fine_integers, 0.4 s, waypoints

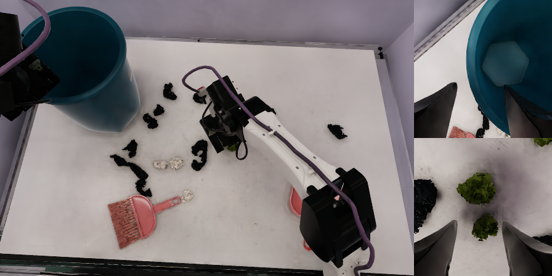R 404 -50 29, 25 16 -96, 56 -83 1, 57. L 402 362 296, 54 52 -66, 74 -66 9, 60. Camera 147 2 763, 34 1 -94, 4 -100 1
40428,-4972,2924,-29006,-8857,-4403,5661,40193,36164,29612,-23896,-11261,-11361,6004

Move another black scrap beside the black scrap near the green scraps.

40387,-4921,6743,-28933,-8826,-4570,6484,40547,36825,29725,-23510,-11259,-11546,5962
